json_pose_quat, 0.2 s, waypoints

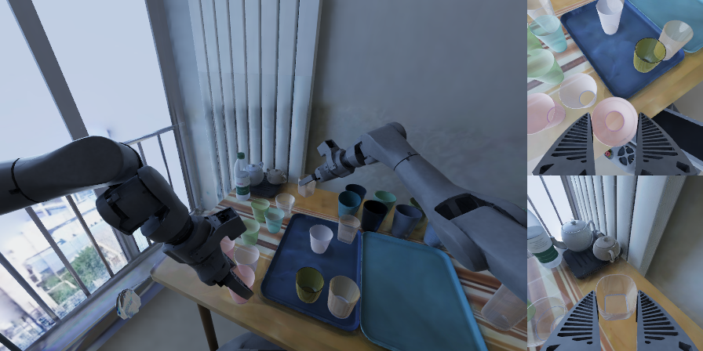R 643 -158 114, 61 35 -71, 49 -87 -1, 67. L 210 88 93, 22 -35 -91, -84 -54 0, 78. Base. Camera -118 26 580, 87 1 -50, 0 -100 0
{"right": {"position": [0.643, -0.158, 0.114], "rotation": [0.102, -0.895, -0.234, -0.365], "gripper": 0.067}, "left": {"position": [0.210, 0.088, 0.093], "rotation": [0.104, 0.859, -0.466, 0.186], "gripper": 0.078}, "base": [0.000, 0.000, 0.000]}

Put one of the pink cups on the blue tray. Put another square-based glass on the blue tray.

{"right": {"position": [0.617, -0.158, 0.155], "rotation": [0.125, -0.878, -0.289, -0.360], "gripper": 0.061}, "left": {"position": [0.207, 0.084, 0.116], "rotation": [0.116, 0.836, -0.505, 0.180], "gripper": 0.072}}
